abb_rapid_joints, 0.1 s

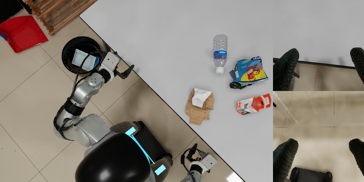R joints -10 -6 -10 64 5 -14 24, 275 -185 -124, 75 21 -63, 14 -98 -16, 74. L joints 28 32 42 -43 -43 54 -1, 232 313 95, 86 18 -49, 20 -98 -1, 74. Camera 75 42 956, 14 16 -98, 77 -64 0
T_ROB_R: MoveAbsJ [-9.7,-5.9,-9.6,64.2,4.6,-14.4,23.7], vmax, fine, tool0;
T_ROB_R: g_MoveTo 74.0;
T_ROB_L: MoveAbsJ [27.6,31.8,42.1,-42.8,-43.4,54.2,-1.2], vmax, fine, tool0;
T_ROB_L: g_MoveTo 74.0;

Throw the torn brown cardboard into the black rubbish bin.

T_ROB_L: MoveAbsJ [20.2,41.2,31.0,-38.6,-42.5,53.3,-7.8], vmax, fine, tool0;
